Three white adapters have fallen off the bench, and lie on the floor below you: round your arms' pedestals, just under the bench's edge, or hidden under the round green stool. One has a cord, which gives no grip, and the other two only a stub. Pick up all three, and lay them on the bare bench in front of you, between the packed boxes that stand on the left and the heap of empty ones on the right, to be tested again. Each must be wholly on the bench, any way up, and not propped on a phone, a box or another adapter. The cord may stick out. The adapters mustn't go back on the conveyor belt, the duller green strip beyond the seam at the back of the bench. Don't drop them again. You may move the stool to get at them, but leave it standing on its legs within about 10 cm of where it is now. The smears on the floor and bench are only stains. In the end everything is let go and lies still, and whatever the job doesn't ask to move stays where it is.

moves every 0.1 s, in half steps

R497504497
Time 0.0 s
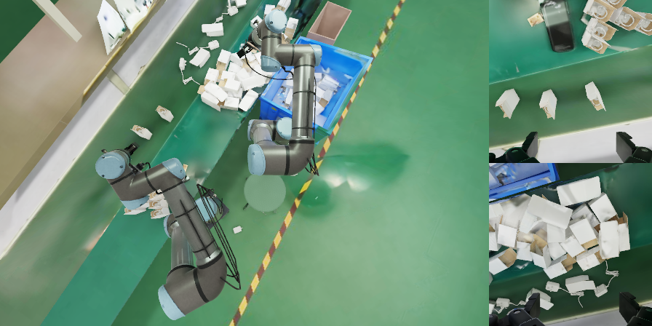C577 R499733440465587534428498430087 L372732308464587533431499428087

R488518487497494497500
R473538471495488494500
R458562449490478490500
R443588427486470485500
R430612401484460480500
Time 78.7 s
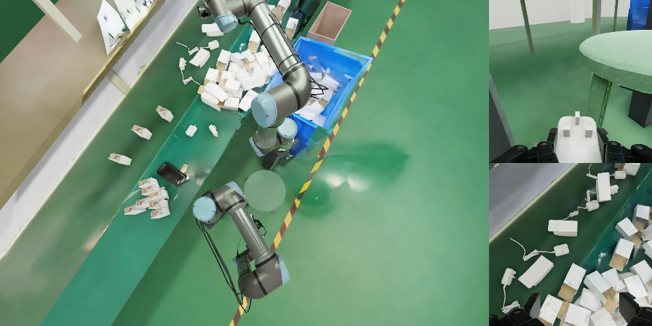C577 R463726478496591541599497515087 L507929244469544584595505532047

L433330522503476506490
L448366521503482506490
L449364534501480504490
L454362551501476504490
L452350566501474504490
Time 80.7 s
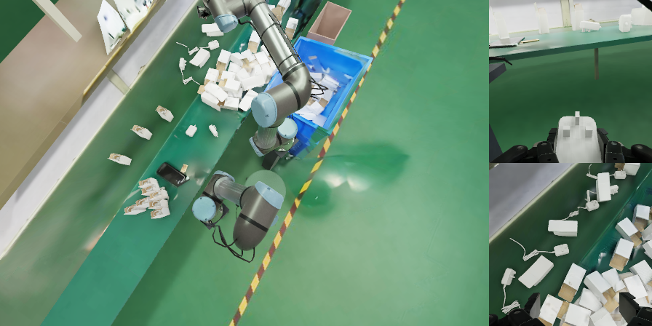C577 R463726478496591541599497515087 L482850288430541558567509574047

L439372620499476496490
L450400593500480497490
L446400597500480494490
L439398598500482494490
L431388608500480492490
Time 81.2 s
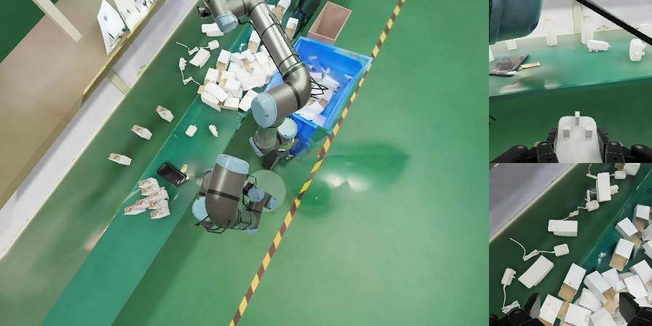C577 R463726478496591541599497515087 L474834304425543550558507581047

L420380616500480492490
L435406591502484493490
L430406592502486493490
L422404592503486492490
L410396600503486489490
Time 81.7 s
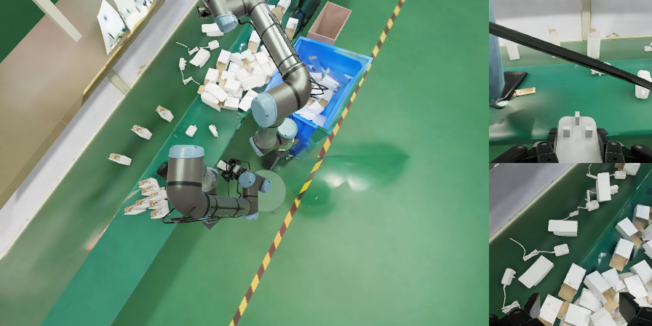C577 R463726478496591541599497515087 L464818319423546544552504586047

L400394599503488489490
L396396594506490489490
L420422569504492493490
L445446546503496494490
L467470526
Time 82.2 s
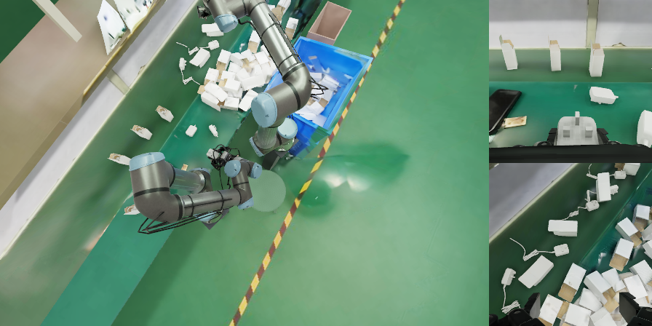C577 R463726478496591541599497515087 L451805331424550541547500588047

L484484512
L491492505
L497496503
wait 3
L497504503
L491518508
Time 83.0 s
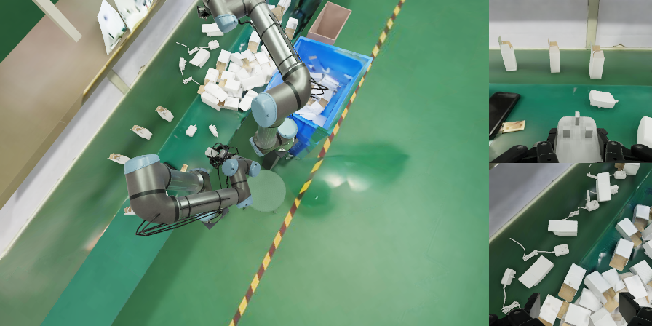C577 R463726478496591541599497515087 L450804332424550541547499588047

L482538519
L469562529
L455580537
L439592540
L425598540
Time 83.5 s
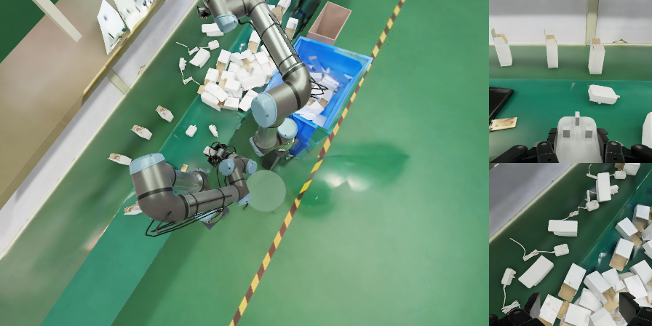C577 R463726478496591541599497515087 L445813337424550541547499588047

L414594537
L407586529
L406572522
L416558516
L433540508
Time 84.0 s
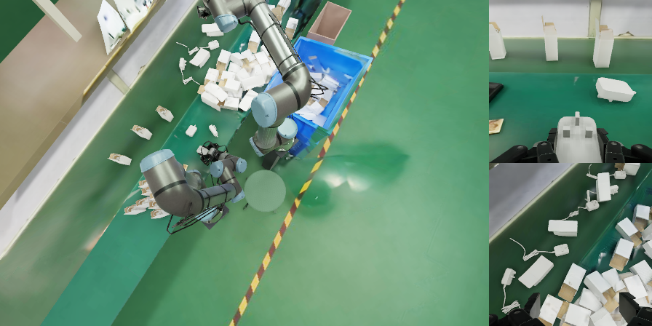C577 R463726478496591541599497515087 L433825341424550541547499588047

L455526504
L472514502
L484508501
L492504500
L496502498
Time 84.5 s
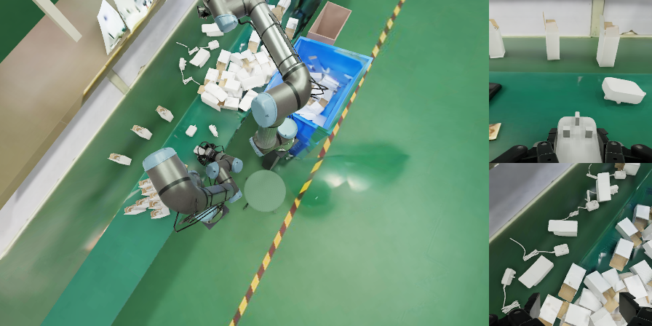C577 R463726478496591541599497515087 L428828342424550541547499588047

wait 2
L499510499
L499516499
L499516499501500501526
L499514499501500501526
L499508499501500501526
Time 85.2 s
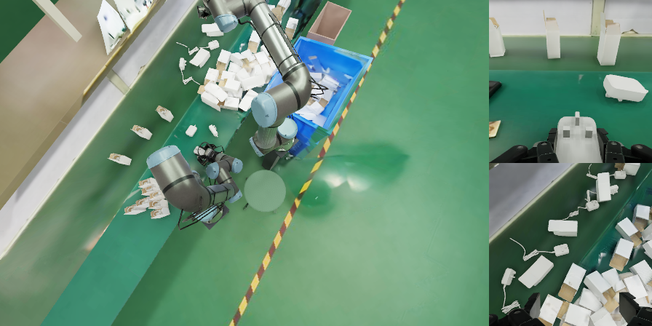C577 R463726478496591541599497515087 L428829342424550541547499588047

L500504500500500500526
L500502500500500500526
L500502500500500500512
hold
hold
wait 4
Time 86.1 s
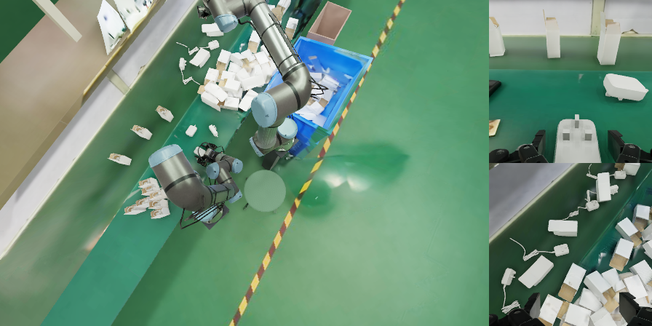C577 R463726478496591541599497515087 L428830342424550541547499588073

hold
L509490497500500500515
L517480495500500500515
L530460488500500500515
L540444484500500500515
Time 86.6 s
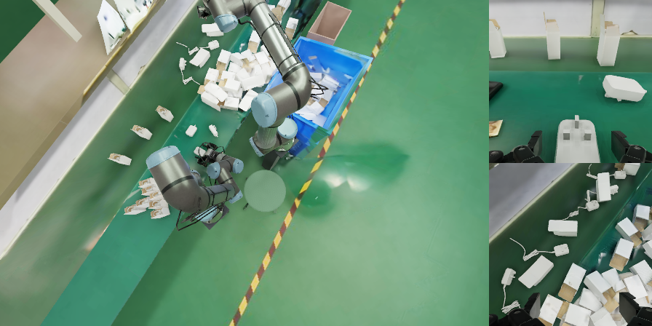C577 R463726478496591541599497515087 L429828341423549541547500588083

L543424482500500500508
L545410480
L539392483
L534378487
L523364487
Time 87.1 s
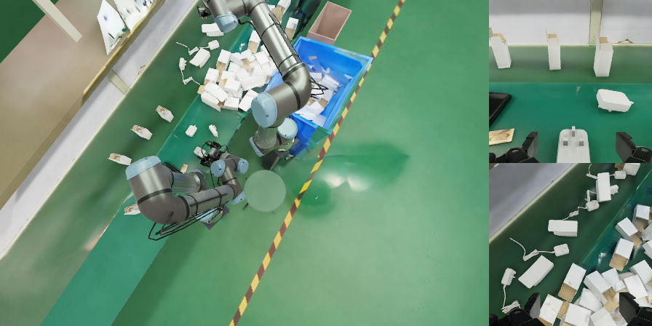C577 R463726478496591541599497515087 L436814338423549541547500588087

L515356486
L506386489
L503420492
L500454494
L500476497
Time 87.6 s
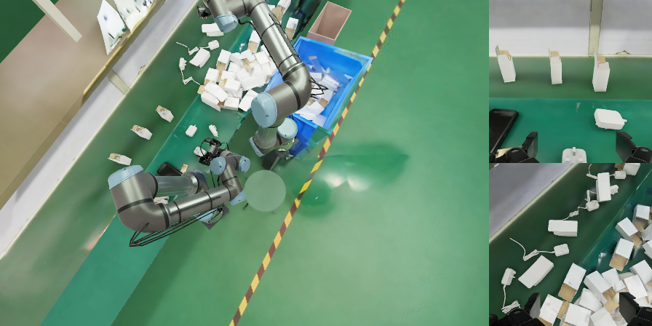C577 R463726478496591541599497515087 L437799337423549541547500588087

L501488499
L501494499
hold
hold
hold
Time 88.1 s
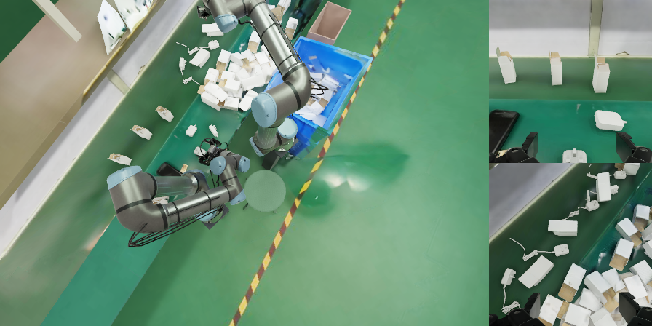C577 R463726478496591541599497515087 L437798337423549541547500588087

hold
hold
hold
hold
hold
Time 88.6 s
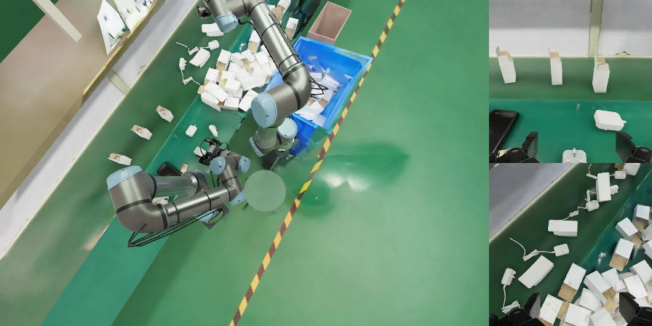C577 R463726478496591541599497515087 L437798337423549541547500588087

hold
hold
hold
hold
hold
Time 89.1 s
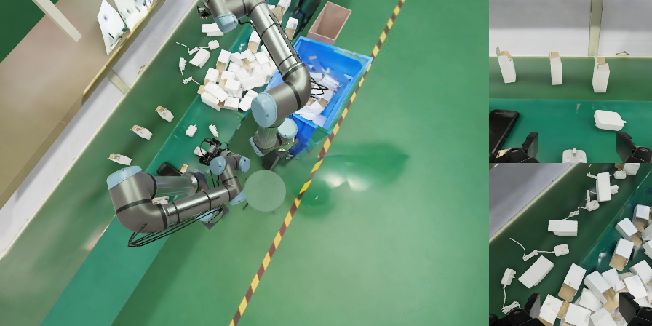C577 R463726478496591541599497515087 L437798337423549541547500588087

done
